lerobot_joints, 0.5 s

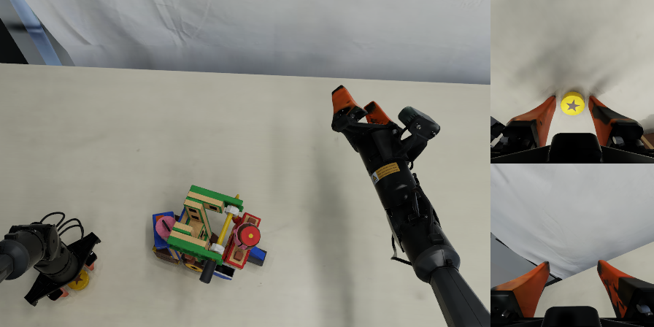R joints -1 88 -49 -21 -29 62, 449 -206 321, 96 29 -8, 16 -71 -68, 87. L joints 0 95 -32 -2 34 -47, 212 312 15, 0 1 -100, 79 -61 -1, 59. Camera -17 -42 989, 46 2 -89, 4 -100 0
{"right_j1.pos": -0.6, "right_j2.pos": 87.9, "right_j3.pos": -49.1, "right_j4.pos": -20.7, "right_j5.pos": -29.5, "right_j6.pos": 62.2, "right_grip.pos": 88, "left_j1.pos": 0.4, "left_j2.pos": 94.8, "left_j3.pos": -31.9, "left_j4.pos": -1.8, "left_j5.pos": 33.5, "left_j6.pos": -47.5, "left_grip.pos": 59}

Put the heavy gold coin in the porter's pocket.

{"right_j1.pos": -0.6, "right_j2.pos": 87.9, "right_j3.pos": -49.1, "right_j4.pos": -20.7, "right_j5.pos": -29.5, "right_j6.pos": 62.2, "right_grip.pos": 89, "left_j1.pos": 0.6, "left_j2.pos": 94.8, "left_j3.pos": -31.8, "left_j4.pos": -2.7, "left_j5.pos": 33.5, "left_j6.pos": -46.0, "left_grip.pos": 17}
